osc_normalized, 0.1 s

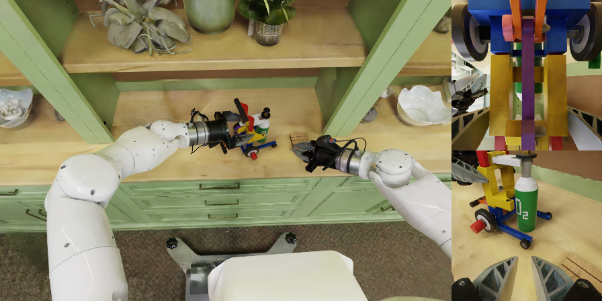R 506 -213 63, 57 66 -50, 76 -66 0, 18. L 579 -44 112, 28 -92 -26, 96 29 0, 71. Camera 85 53 809, 50 -2 -87, -5 -100 0

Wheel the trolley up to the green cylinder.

[0.000, 0.000, 0.000, 0.000, 0.000, 0.000, 0.58, -0.001, -0.003, 0.002, 0.000, 0.000, 0.000, 0.31]
